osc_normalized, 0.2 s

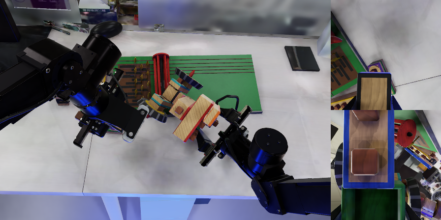R 382 -85 126, 73 67 -12, -59 52 -62, 52. L 332 120 162, 25 -21 -94, -87 39 -32, 31. Camera -10 8 700, 57 0 -82, 7 -100 5

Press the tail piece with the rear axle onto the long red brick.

[0.000, 0.000, 0.000, 0.000, 0.000, 0.000, 0.75, -0.020, -0.167, 0.222, -0.148, -0.111, -0.160, 1.00]
